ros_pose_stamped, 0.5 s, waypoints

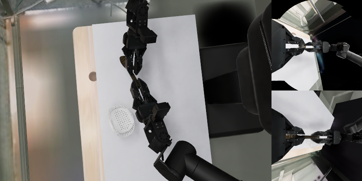R 313 -100 152, 12 79 -60, 94 10 33, 16. L 299 -53 179, 23 -89 -39, -94 -10 -33, 16. Camera 308 35 1031, 0 -7 -100, -100 9 0
right_pose: {position: {x: 0.3129, y: -0.0996, z: 0.1520}, orientation: {x: -0.543, y: -0.711, z: -0.393, w: 0.214}}
right_gripper: {position: 0.0160}
left_pose: {position: {x: 0.2985, y: -0.0528, z: 0.1793}, orientation: {x: 0.557, y: -0.622, z: 0.488, w: 0.253}}
left_gripper: {position: 0.0161}

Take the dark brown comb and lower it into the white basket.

right_pose: {position: {x: 0.3129, y: -0.1003, z: 0.1533}, orientation: {x: -0.543, y: -0.711, z: -0.393, w: 0.214}}
right_gripper: {position: 0.0548}
left_pose: {position: {x: 0.2983, y: -0.0528, z: 0.1793}, orientation: {x: 0.558, y: -0.621, z: 0.489, w: 0.252}}
left_gripper: {position: 0.0000}
